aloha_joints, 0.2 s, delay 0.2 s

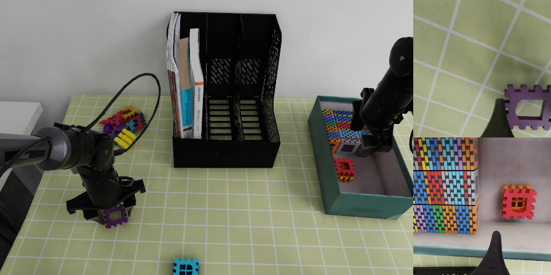R joints 1 102 -79 0 67 95, 362 -294 138, 8 0 -100, -99 7 -8, 62. L joints -19 98 -44 -2 43 -38, 239 222 29, -3 1 -100, 36 -93 -2, 46. Camera -55 34 629, 65 -1 -76, 1 -100 1
[-0.329, 1.705, -0.762, -0.030, 0.749, -0.658, 0.47, 0.018, 1.788, -1.383, 0.000, 1.176, 1.655, 0.62]

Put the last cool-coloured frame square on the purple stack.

[-0.540, 1.549, -0.809, -0.026, 0.940, -0.747, 0.35, 0.018, 1.788, -1.383, 0.000, 1.176, 1.655, 0.63]
